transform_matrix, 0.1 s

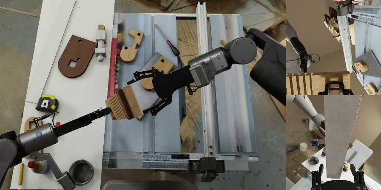R 383 44 285, -37 90 -21, 84 42 34, 69. L 369 138 188, 44 -89 -12, 22 24 -94, 32. Camera 172 32 909, 33 0 -95, 1 -100 0
right matrix: -0.393 0.841 -0.371 0.383 0.051 0.423 0.905 0.044 0.918 0.337 -0.209 0.285; gripper: 0.069
left matrix: -0.870 0.221 0.442 0.369 -0.390 0.242 -0.889 0.138 -0.304 -0.945 -0.124 0.188; gripper: 0.032

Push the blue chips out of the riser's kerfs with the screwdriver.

right matrix: -0.490 0.812 -0.317 0.404 0.159 0.440 0.884 0.035 0.857 0.383 -0.345 0.256; gripper: 0.070
left matrix: -0.890 0.170 0.423 0.364 -0.346 0.354 -0.869 0.143 -0.298 -0.920 -0.256 0.178; gripper: 0.000
